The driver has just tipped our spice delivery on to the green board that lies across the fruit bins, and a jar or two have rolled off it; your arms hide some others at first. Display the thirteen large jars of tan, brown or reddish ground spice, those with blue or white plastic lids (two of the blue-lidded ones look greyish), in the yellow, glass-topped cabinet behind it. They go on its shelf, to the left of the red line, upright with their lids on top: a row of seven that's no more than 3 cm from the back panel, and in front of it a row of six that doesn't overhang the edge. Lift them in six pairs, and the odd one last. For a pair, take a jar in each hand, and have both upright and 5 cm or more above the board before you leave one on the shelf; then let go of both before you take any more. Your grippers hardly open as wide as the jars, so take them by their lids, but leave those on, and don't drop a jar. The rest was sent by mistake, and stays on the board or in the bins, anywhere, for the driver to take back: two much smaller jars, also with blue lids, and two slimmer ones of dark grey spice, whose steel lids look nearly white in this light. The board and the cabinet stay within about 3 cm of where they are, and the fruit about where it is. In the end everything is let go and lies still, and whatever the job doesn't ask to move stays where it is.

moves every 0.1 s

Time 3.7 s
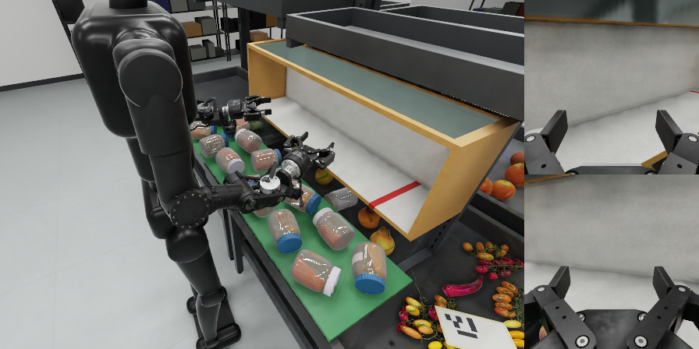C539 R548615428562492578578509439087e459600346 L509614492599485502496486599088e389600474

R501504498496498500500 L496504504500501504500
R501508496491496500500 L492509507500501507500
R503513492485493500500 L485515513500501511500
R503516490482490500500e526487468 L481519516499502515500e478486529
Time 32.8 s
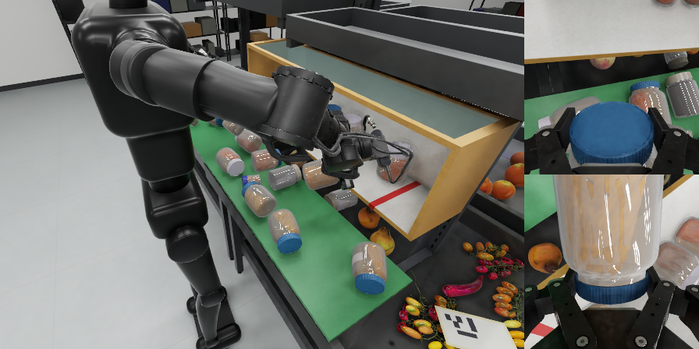C539 R560622409523568570477434572069e512542329 L486625501569572496481524595073e398545530

R518462511503488471490 L545465495512498476490
R516465517501492470490 L544470495511496478490
R516468520499495470490e498498496 L543474497511495480490
R514478524497499470490 L545480497512494481490
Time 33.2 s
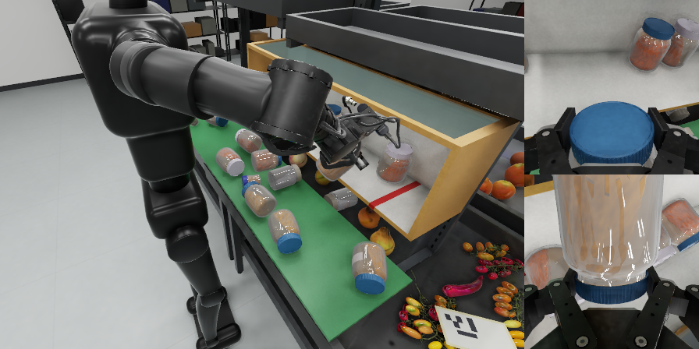C539 R567609416544553572444454569069e511540328 L504614500588546512481512597073e405556527

R514485525497503470490 L547484499513492482490
R507496527497507472490 L547489499512491484490e494595448
R506499527497510473490 L543497508510487485490e502582443
R501503525497511478490 L533506509507488489490
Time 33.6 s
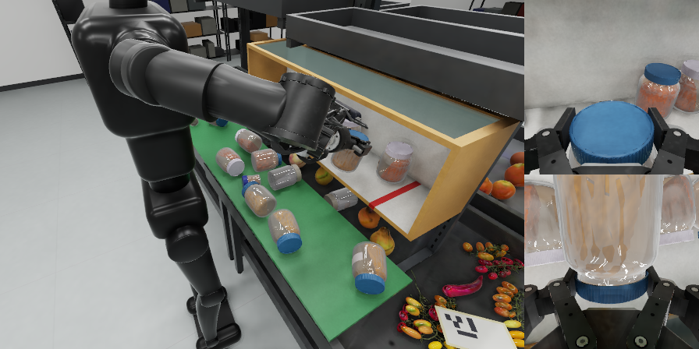C539 R571606425572531562440483578069e514548336 L522610500593522529471499596073e409583512

R499503522497511481490 L531501502507492491490
R500503515498508486490e479567505 L525497502506494492490e517520471
R497503509499504494490e465574483 L513497501503497496490
R505504496499509495490e450583486 L509499502502498497490
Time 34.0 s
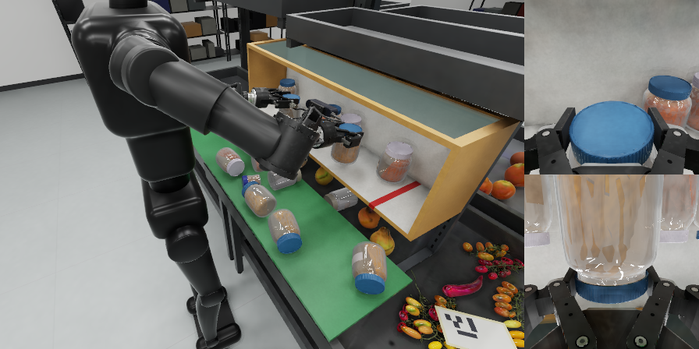C539 R570604434581518556443496582069e510566342 L530610501593512536465495593073e415591503

R506507490499509498490e464554495 L507498503502498498490e503507488
R501510492500505502490e483522499 L504497501e500506490
R500504497 L500498502
L500497501
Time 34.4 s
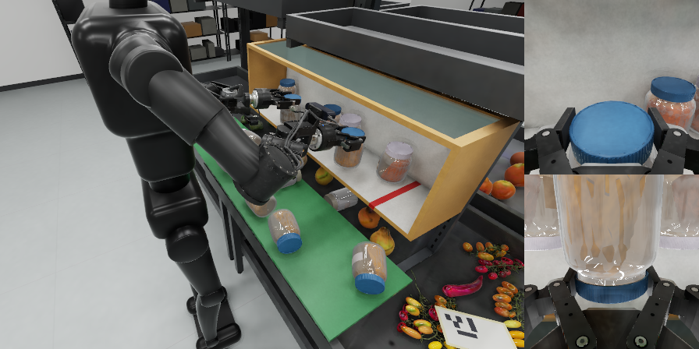C539 R571607431584518551449497586069e502578341 L531610501592511537464494593073e415592500

R499500502 L501496501
R499500502 L501497501
L501497501
L501498501
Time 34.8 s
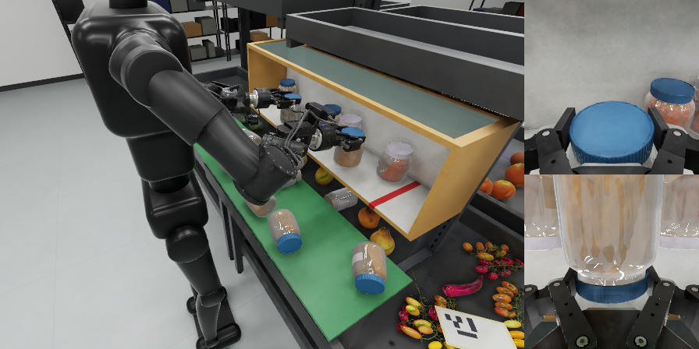C539 R571607431584518551449497586069e502578341 L531610501592511537464494593073e415592500

hold
hold
hold
R509501505501500499490 L511501504500500499490
R517503510502500498490 L521502508
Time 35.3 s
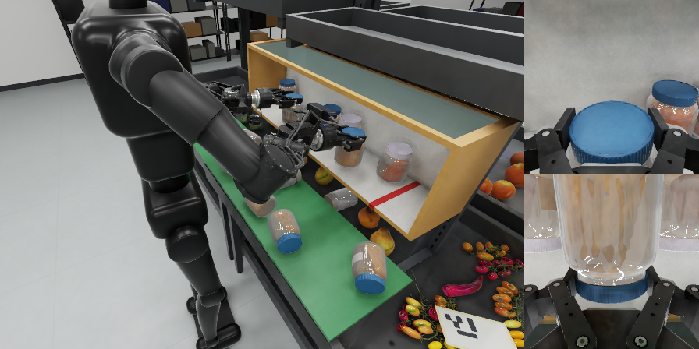C539 R573607433584518552448497585069e502578343 L534610502592510537463494593073e418592499

R528503514502500497490 L533504512501500498490e524502486
R534504517502500496490e500508532 L540505514e531500482
R532503515501501497490e499507531 L535506512
R525505512 L529502510
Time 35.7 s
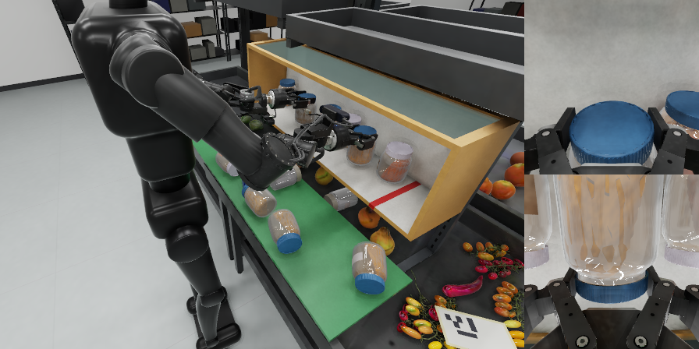C539 R584610439584514552448497585069e502580354 L548612508592508537463494593073e429591494

R520503510 L523503507
R518502509 L520504506
R512505505 L514507504
R507505502 L509507502
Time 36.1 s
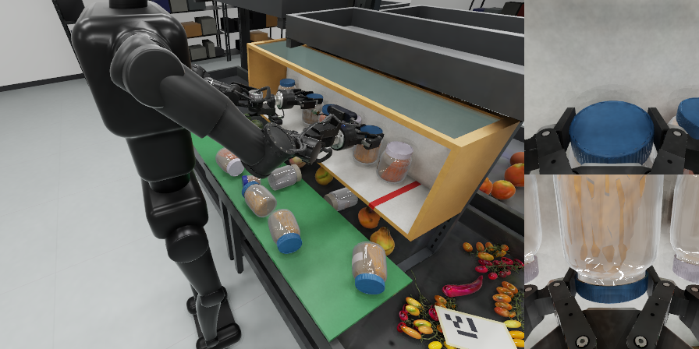C539 R590612443584513552448498585069e503579362 L555614510592508537463493593073e436589492

R503504500 L504505500
L501502499
hold
hold
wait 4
